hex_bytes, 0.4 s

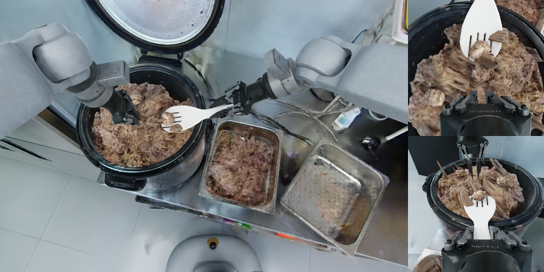R 24 554 322, -75 66 -1, -1 -1 100, 31. L -194 583 305, 20 97 10, 14 8 -99, 16. Camera 876, 0 91 40, 100 0 0

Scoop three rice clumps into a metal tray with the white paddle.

7FC7DB834800800800FFF7FA80285980B7EA859D78
